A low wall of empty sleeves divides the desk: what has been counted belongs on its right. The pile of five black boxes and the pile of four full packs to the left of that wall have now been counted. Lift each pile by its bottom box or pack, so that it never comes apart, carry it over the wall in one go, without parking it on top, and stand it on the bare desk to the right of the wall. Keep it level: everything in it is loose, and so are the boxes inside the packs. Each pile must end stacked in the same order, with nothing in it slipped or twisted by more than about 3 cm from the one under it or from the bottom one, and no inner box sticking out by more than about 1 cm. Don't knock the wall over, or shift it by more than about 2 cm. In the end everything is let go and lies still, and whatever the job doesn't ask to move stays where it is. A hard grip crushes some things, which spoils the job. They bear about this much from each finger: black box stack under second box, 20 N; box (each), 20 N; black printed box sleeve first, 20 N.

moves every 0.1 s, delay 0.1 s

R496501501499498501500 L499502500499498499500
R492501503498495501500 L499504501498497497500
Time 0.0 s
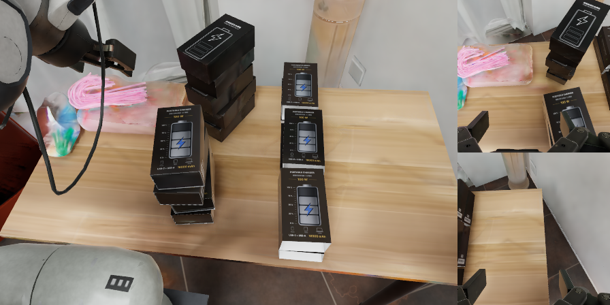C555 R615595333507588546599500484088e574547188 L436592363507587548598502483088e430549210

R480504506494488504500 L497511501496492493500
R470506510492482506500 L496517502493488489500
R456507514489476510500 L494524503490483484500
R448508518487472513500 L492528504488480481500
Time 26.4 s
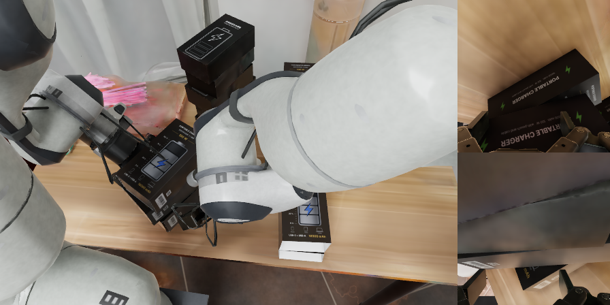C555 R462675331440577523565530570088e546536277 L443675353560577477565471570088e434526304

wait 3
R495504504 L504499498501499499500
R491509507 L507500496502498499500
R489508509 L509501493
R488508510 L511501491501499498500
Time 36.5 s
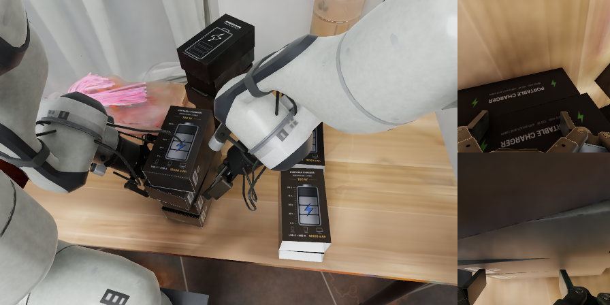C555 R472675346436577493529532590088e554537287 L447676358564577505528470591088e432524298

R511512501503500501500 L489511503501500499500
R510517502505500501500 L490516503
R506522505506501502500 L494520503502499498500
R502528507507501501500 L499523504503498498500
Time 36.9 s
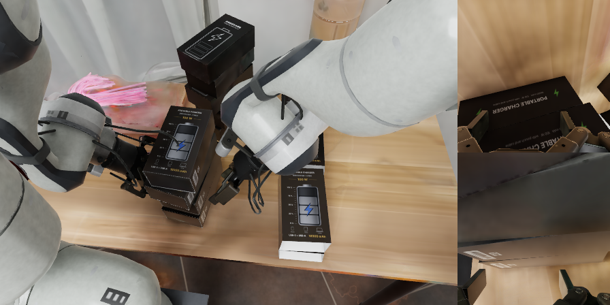C555 R476678344436577494528531591088e554537288 L444680358564577504530470591088e433525302

R496533510506501501500 L503524504503498498500
R492536511506501500500 L507524503503498498500
R489534513505501500500 L510519503502498498500
R486530516505501500500 L511515503502498498500
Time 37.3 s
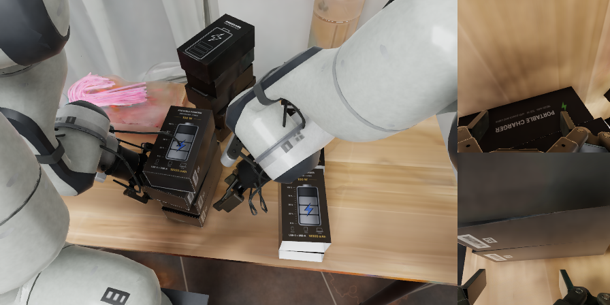C555 R476685343436577496527527592088e553540290 L445687357564577506530469590088e435529310

R485524518504502500500 L510509503502497498500
R485519518504502501500 L508505504502497498500
R487515517504502501500 L506502504502497498500
R489513515504502501500 L504500504502497498500
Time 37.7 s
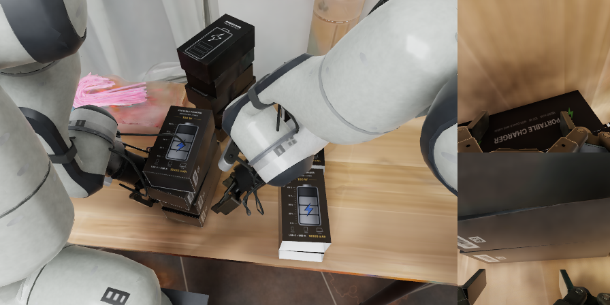C555 R475687344436577496527527593088e551542292 L446689357564577505530469590088e436530313

R491513514503502500500 L503500504502497498500
R492512513503502500500 L503500504502497498500
R492513512503502500500 L503500504502497498500
R493513512503502500500 L502500503
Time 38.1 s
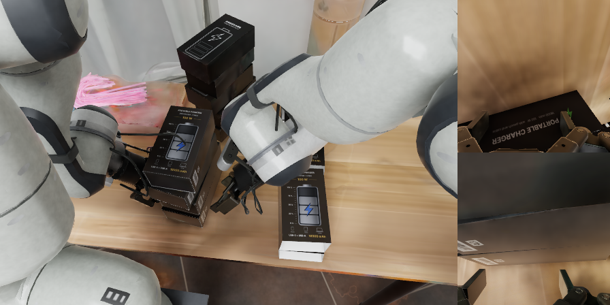C555 R474687345436577498527526593088e550543293 L447689358565576507528468590088e436530313

R493512510
R496510508
R498506506
R500501503
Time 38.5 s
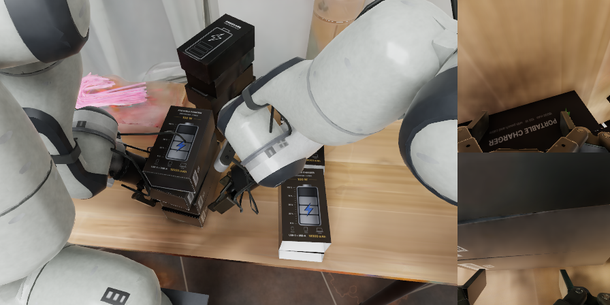C555 R472691347436577499528524593088e549545294 L447689358565575508527467591088e436530314

R501497501
R501495499
R500495498
R501496497
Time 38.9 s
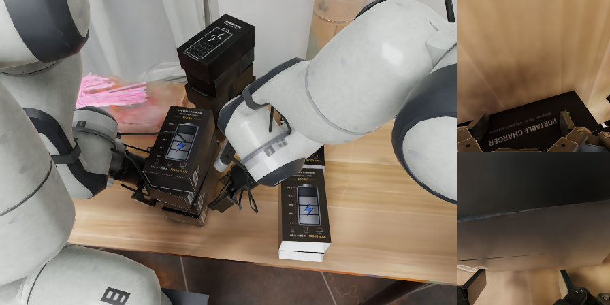C555 R472691348436577500528524593088e549546295 L447689358565575508527467591088e436530314

R501496498
R501496498
R502496498
R502496498
R502496498
R502497498
R502498497
R502500497
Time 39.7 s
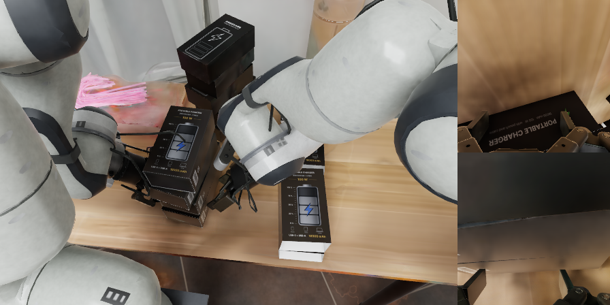C555 R472690348436577500528524593088e549545295 L447689358565575508526467591088e436530314

R502500497
R501500498
hold
hold
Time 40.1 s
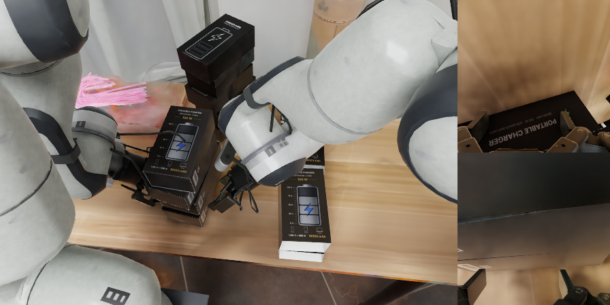C555 R473690347436577500528524593088e549545295 L447689358565575508526467591088e436530314

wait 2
R497504501 L504498498
R494507503499500499500 L507496497501499501500
R490506503 L511496495
R487505504499500500500 L514496493500500500500
R484503506499500501500 L518495490499501499500
R481501508500500502500 L520494488499502498500
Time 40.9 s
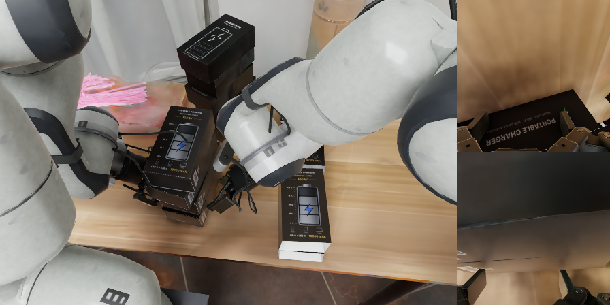C555 R471689347436577499528524593088e549545294 L449689358566575509526467591088e437530314

R478500509500500503500 L525494485498502497500
R472497510500500504500 L531493482498503496500
R466494511500500505500 L537492479497504495500
R461491512500500506500 L543491476497504493500
R461491512500500506500 L543491476497504493500
R461491513500500506500 L542491476497504493500
R461491513500500506500 L542491476497504493500
R461491513500500506500 L542491476497504493500
R461491513500500506500 L542491476497504493500
R461491513500500506500 L542491476496504493500
R461491513500500506500 L542491476496504493500
R461491513500500506500 L542491476496504493500
R462485509500500507500 L543491474496505493500
R462479506501500507500 L544491472495506493500
R462478506501500508500 L544490472495506494500
R461478506501500508500 L544489473495506494500
R460477506501500508500 L544488473496506494500
R459476506501499509500 L544487474496506494500
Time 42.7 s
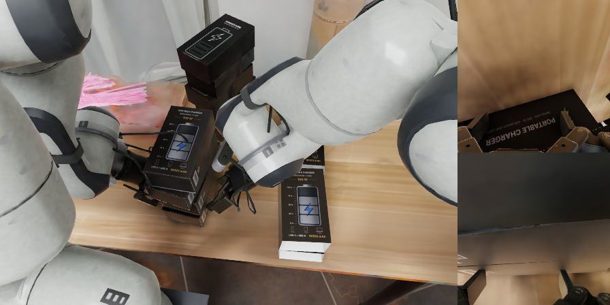C555 R471689347436577500528524593088e549545294 L449689358566575509527466590088e437530314

R459472505500499508500 L544484475496506493500
R460468504500498508500 L544482475496506493500
R460466504500498508500 L543479475496506493500
R460465503500498508500 L543477474496506493500
R460464503500498508500 L542476474496506493500
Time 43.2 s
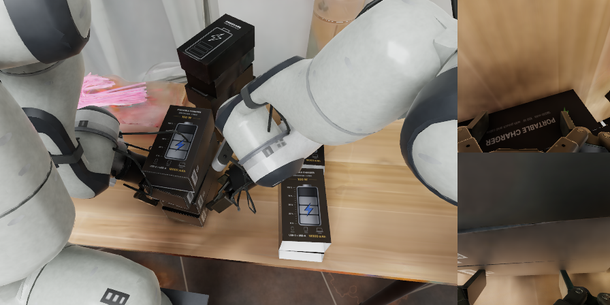C555 R471688347436577501529523593088e549544293 L449688359566575509527465590088e436530312

R460465502499498508500 L541476473495506493500
R459466502499497508500 L540477473495506494500
R458467502499497508500 L539478472495506494500
R458469502499497508500 L539480472495505494500
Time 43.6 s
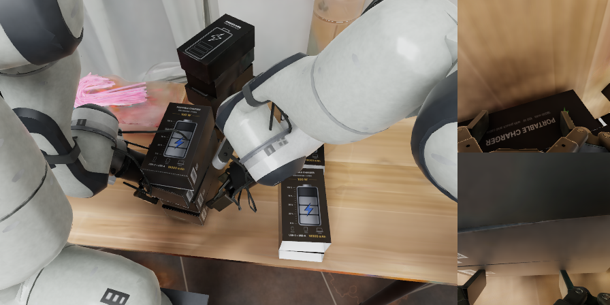C555 R472686347436576501529523593088e550543292 L449686359566575509527465590088e436529311

R458471502499497508500 L539482472495505494500
R458472502499497508500 L539483472495506493500
R458473502499497507500 L539484473494506493500
R459473502499497507500 L539484473494506493500
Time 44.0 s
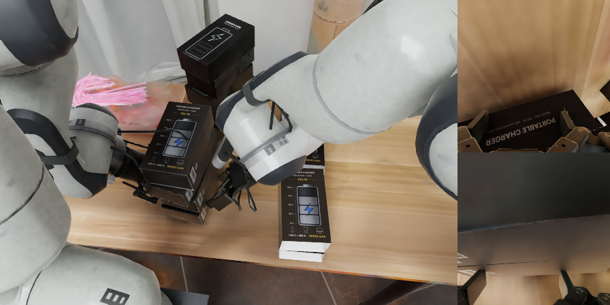C555 R471685347436576501529524593088e550542292 L449686359566575510527465590088e436528309

R459473503499497508500 L539484473495506493500
R459474503500497508500 L539484473495506493500
R459474503500497508500 L539484473495506493500
R460466504499497509500 L542478473495506493500
R461459505499498510500 L544471473495506492500
R463450504499498510500 L544461472495505492500
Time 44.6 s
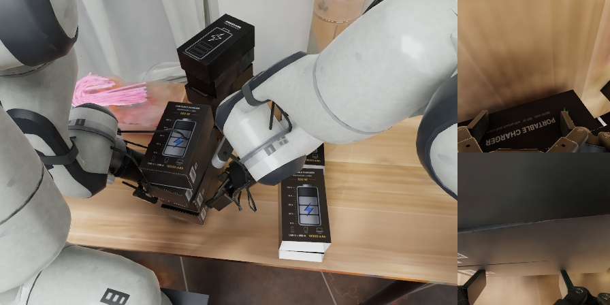C555 R472685347436576501529524593088e551541291 L449685359566575509527465590088e435527308

R464442504499498510500 L545453470495505492500
R468433502499498511500 L546444466495504493500
R471427500499498510500 L548438464495504493500
R480421498499498510500 L555434461496505494500
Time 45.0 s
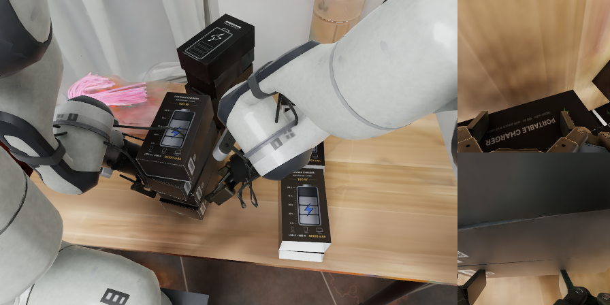C555 R473673347434575502530524592088e557535285 L451674359566575508527466590088e432523294

R488418496500498509500 L561433459496506494500
R500419494500498509500 L570436458496506496500
R509421493499498509500 L575440457495506497500
R519428493499498509500 L583446460495505497500
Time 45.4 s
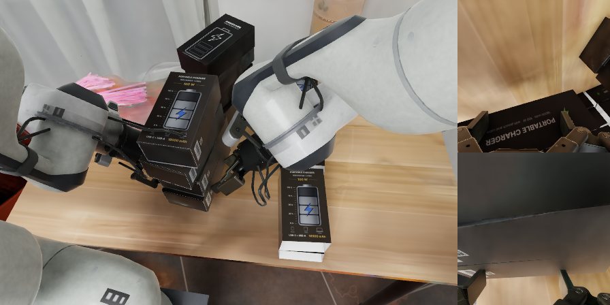C555 R481660345432574503530524592088e565528276 L459660357566574508527466590088e429520277

R525434494499497508500 L588452463496504497500
R530443495499497507500 L592460467496504498500
R534450498499497506500 L594466471496504498500
R537458501500497506500 L597474479495504498500
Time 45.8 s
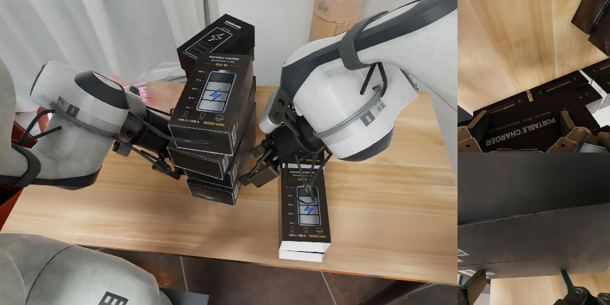C555 R501648343431572503529525592088e578521263 L479649354566575507528467590088e428520263

R539462503501496506500 L600480487495504499500
R541467507501496505500 L603482492495504499500
R542469510501496505500 L606483496496503498500
R543473512501496504500 L609484500496503498500
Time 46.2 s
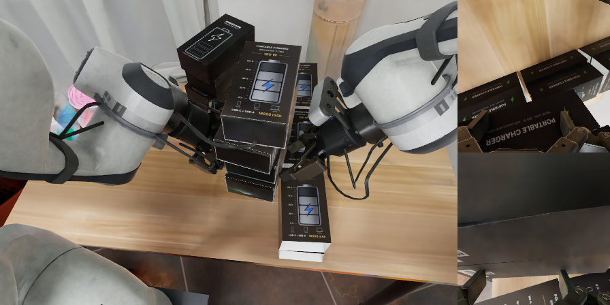C555 R519646343430572503529525592088e584520256 L498645355565576507529467590088e430520264

R543476513500497504500 L610486501496503498500
R543481520499497504500 L612486504496503498500
R543486526498497503500 L614487505497503497500
R543488529498497503500 L614487508497503497500
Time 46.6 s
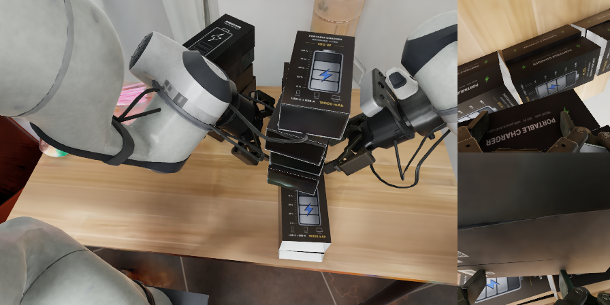C555 R541645346430572504531525592088e588520254 L520644358564577506531467589088e438520274

R543490531498497503500 L613488509497503498500
R542493534498496503500 L613489511497503498500
R541497535497496503500 L614490512498503498500
R541500538497496503500 L614492514498503498500
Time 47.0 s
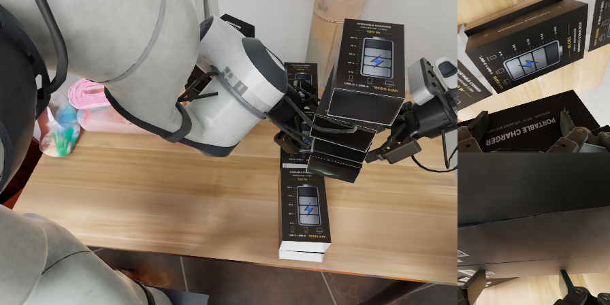C555 R562644352430571507534525591088e591520258 L541644365563577506533466588088e450522286

R540503540497496503500 L614492516498503498500
R539505542496496503500 L614494518498503498500
R538507544496496503500 L613494520498503498500
R535510549497496504500 L612496521498503497500
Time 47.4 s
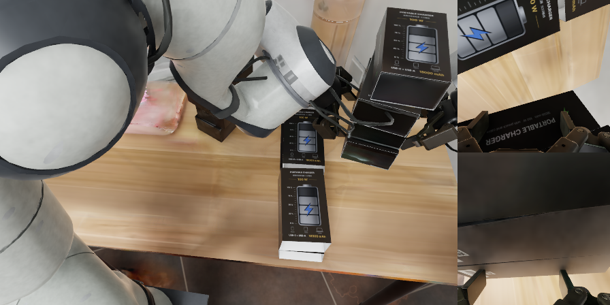C555 R582646360431571509537525590088e594523269 L562646374561579505536466587088e462528298

R533512554498497505500 L612498522498503497500
R530516556498497505500 L610501524498502497500
R528520558498497506500 L608504525499502497500
R523526559498497506500 L605509526499502497500
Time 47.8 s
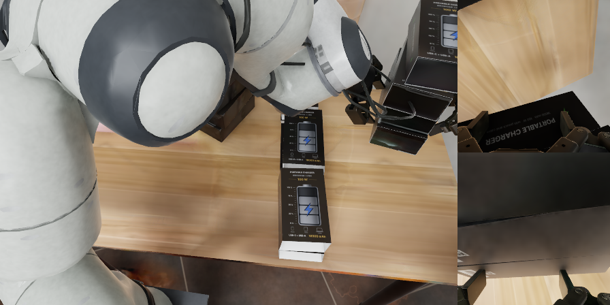C555 R601650371431572511540524589088e597529284 L581650385560580505538466586088e474540309

R519530561498496507500 L602513526499501497500
R512537560499496507500 L596518524499501497500
R506541559499496508500 L591522522499500496500
R497545553500496508500 L582526515499500496500
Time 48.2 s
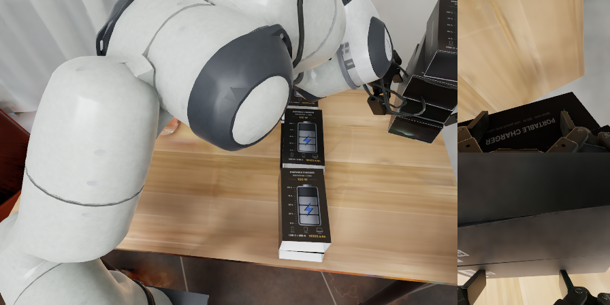C555 R616659384432572512541524588088e603540300 L596659398558581506540466585088e486556318

R490547548500496509500 L575528509499500496500
R482546541500496508500 L566526501499500495500
R477544535501496508500 L559523494498501495500
R472537529501496508500 L554516488498501493500
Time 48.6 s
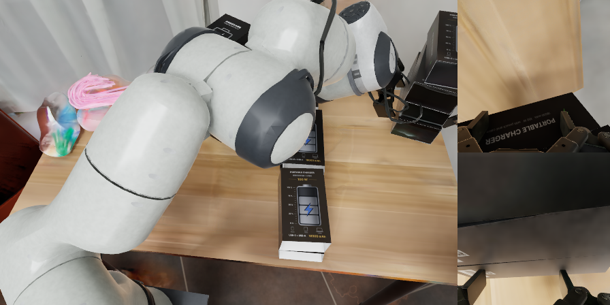C555 R624674391432572512541524588088e608553310 L603674406557582507540465585088e493572323

R468531525501497508500 L550509484498501492500
R465524522501497507500 L548502481498501492500
R464519521501497507500 L547497479498501492500
R467515519501497506500 L542493482498500492500
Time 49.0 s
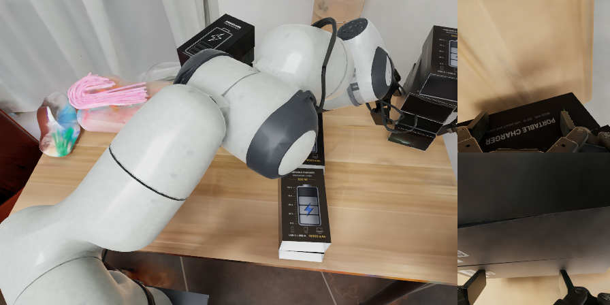C555 R625684393432572512541525588088e611560315 L604684407556583507540466585088e495582325

R471513516501497506500 L538491484499500492500
R473511515501497506500 L535490486499500492500
R475511513501497506500 L533489487499500493500
R477510513501497505500 L532489489499499493500
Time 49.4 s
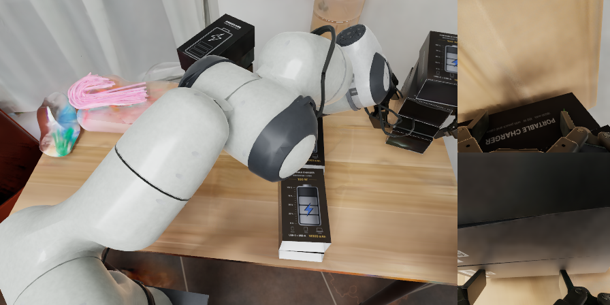C555 R625687393432572512541525588088e611562316 L604687407556582507540466585088e496584326

R479511512501498505500 L530489490500499493500
R482512510501498504500 L528490492500499494500
R484513509501498504500 L526491493500499494500
R486513508501498503500 L523491495500499494500
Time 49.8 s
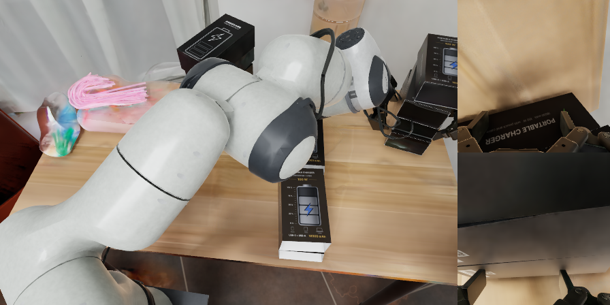C555 R625689393432572512541525588088e611563316 L604689407556583507540466585088e496585326

R489513507501498503500 L521492497500499495500
R489511507500498503500 L521490497500499495500
R490509507500498503500 L522488497500499495500
R490508507500498503500 L522487497500499495500
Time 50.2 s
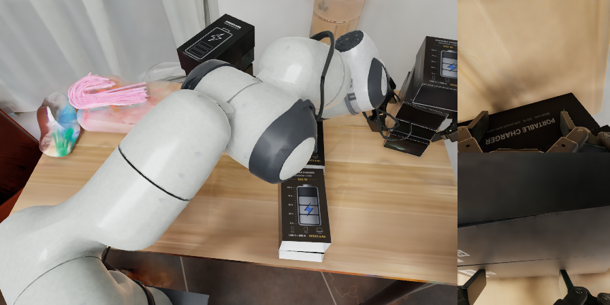C555 R625689393432572512541525588088e611563316 L604690407556583507540466585088e496586326

R490509507500498503500 L522487497500499495500
R490509507500498503500 L521487497500499495500
R490509507500498503500 L521487497500499495500
R490509507500498503500 L521487497500499495500
R490509507500498503500 L521487497500499495500
R494504501500499502500 L515486500500500496500
R498499496500500501500 L508486504500500497500
R504498493499499500500 L499483504
R509498491498498500500 L489482503499500499500
R511494489 L487483501
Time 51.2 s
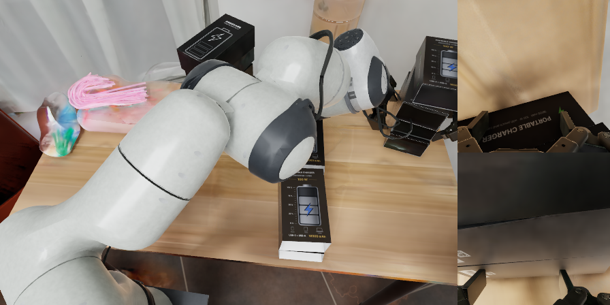C555 R625688393432572512541524588088e611563316 L604688409557582508539465585088e495585326

R512492487499499500500 L487485498
R513488488 L490480494497501500500
R513484490499499499500 L493475493497501499500
R510484479 L490468496497502500500
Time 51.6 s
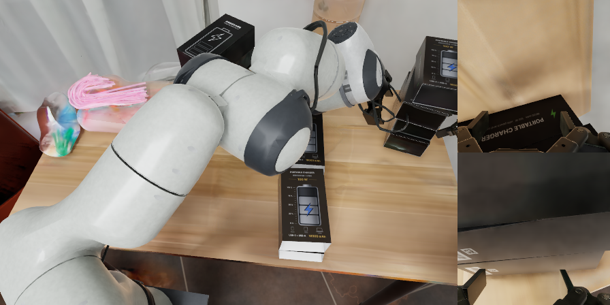C555 R628684394432571514542523588088e612560314 L601685411557582507540466585088e493582327

R508486468497499499500 L485463500498502500500
R503483445496500499500 L471446508498504501500
R500478427496501499500 L458433514498505503500
R492471415496501499500 L445422518498506504500
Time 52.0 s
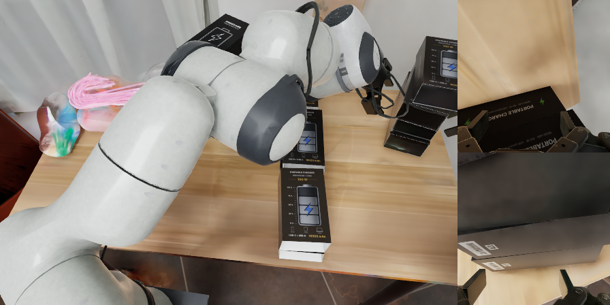C555 R630678385432571515544524587088e611553309 L597673415558581504542466584088e489575328

R484466411497502499500 L437418519499506505500
R471463414497502498500 L433420517499506505500
R462462418497503497500 L432424514499506505500
R449462428497502496500 L431430513499506505500
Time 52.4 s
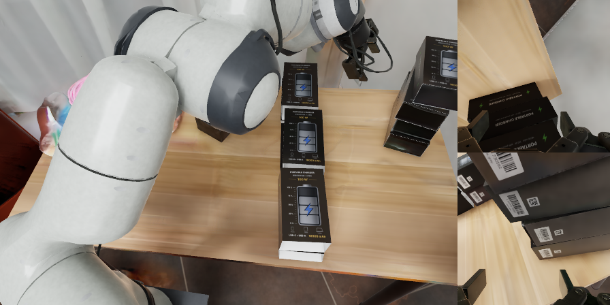C555 R622666361431571517547526584088e606536291 L577645425556583499548469582088e478560329

R441462436496503496500 L431433514500506505500
R433463450496503496500 L429437515500505504500
R429464461496503495500 L428438516500505504500
R426467474497503495500 L426441518501504504500
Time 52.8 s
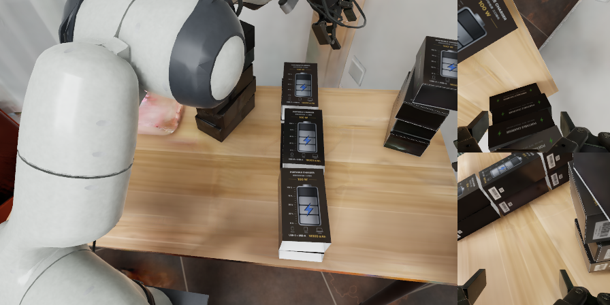C555 R605657349432571517550528582088e599525272 L559627430555583495553470580088e469552329

R425469485497503495500 L425442520501504504500
R426472496498503494500 L423446522501504504500
R427474506499503494500 L421450523501504503500
R427477517500504495500 L418457525501504503500
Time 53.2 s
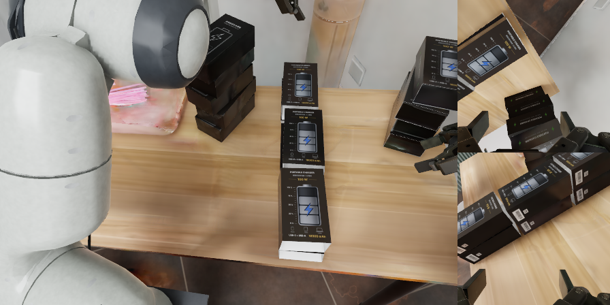C555 R580648346435574516552528581088e593520254 L535610437554584492556471577088e459548330

R428480524500504496500 L415463525501504503500
R429484531499504496500 L412473525501503503500
R430487537499504496500 L411481526502503503500
R431490544500504496500 L410497526502502502500
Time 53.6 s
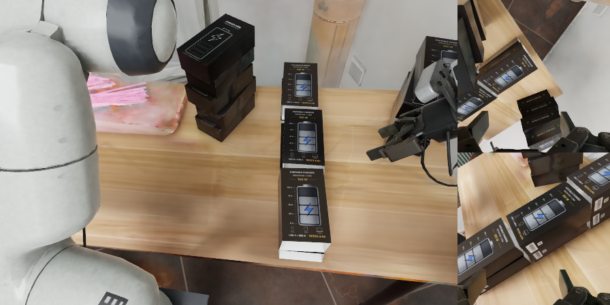C555 R557643352438576518555526579088e589519248 L508599443554584490559471575088e449548333

R431492550500503497500 L410510524
R431499556499502497500 L415530519501501501500
R430507561498502497500 L420544514501501500500
R430516567498502497500 L433561506
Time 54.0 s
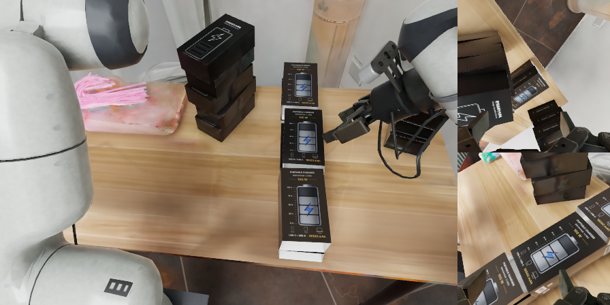C555 R536638362441578520557523579088e585520254 L480604449554584491560469574088e440550336

R429523570498502497500 L444573498500500499500
R430530571498502497500 L460583491501499498500
R431535572499502497500 L472588486501498497500
R435544571499501496500 L485591480501497497500
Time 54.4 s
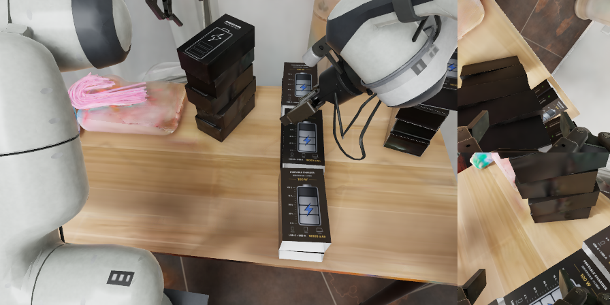C555 R516642377443580521558521578088e577524271 L463628448555583489561469573088e435552338

R438551570499501496500 L493591476501497497500
R446558564500501496500 L501586475502497497500
R453563560500501496500 L506580475502497497500
R464562549500500496500 L510566479502497498500
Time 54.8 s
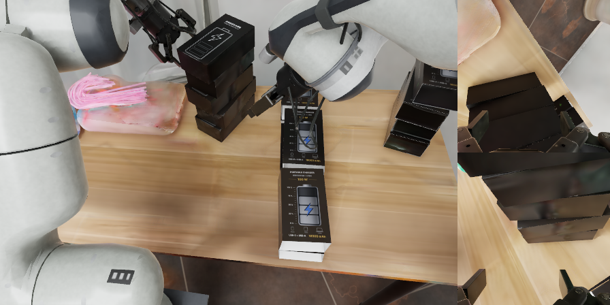C555 R500654391446581521559519578088e569533289 L460657441557581490559467573088e434553338

R472558541500500497500 L512554482501497498500
R481545532 L511536488502497499500
R487534526 L509523493502497499500
R491522520 L507511498502498499500
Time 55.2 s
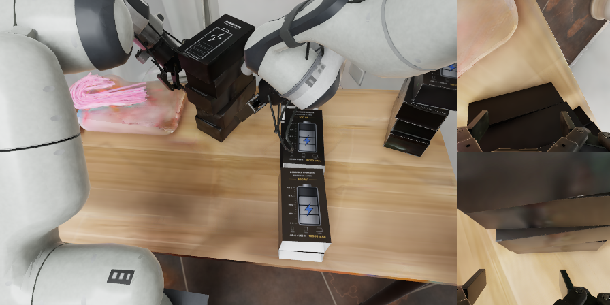C555 R494667398447582521560519578088e563542300 L461672436558581491558467574088e434555340

R494514516 L506503500
R495510513 L505500502
R496510512 L505499503
R497511510 L505499503
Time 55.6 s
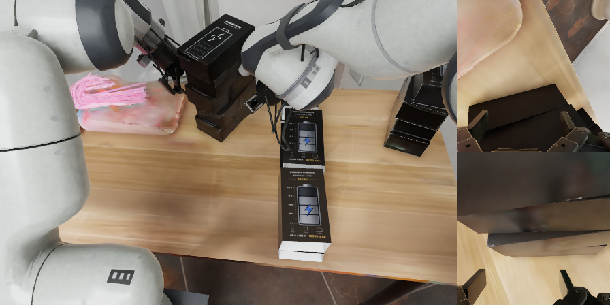C555 R493668401447582521559518578088e562545302 L462673435559581491558466574088e434555340

R498510508 L505499503
R499507505 L504499502
R500503502 L503499500
hold
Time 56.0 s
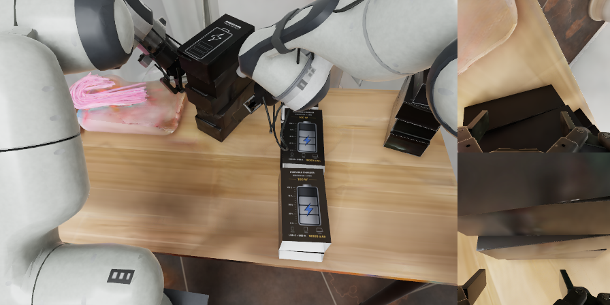C555 R493671403448583521560517578088e562547304 L463673436559580492557465574088e434555340

R501496499 L500498498
R501496498 L499498498
R502496498 L500497499
R502497497 L500497499
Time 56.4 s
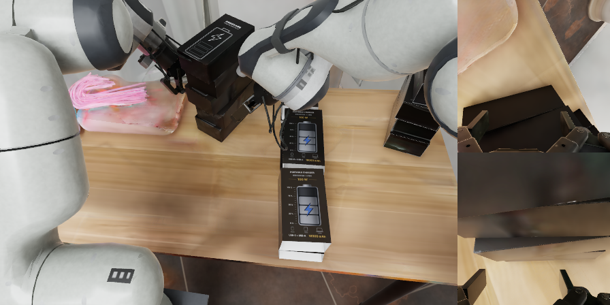C555 R493671403448583522560518578088e562547305 L463673436559580493557465575088e434554340

R501497497 L500498499
R501497497
R501497496
R501497497
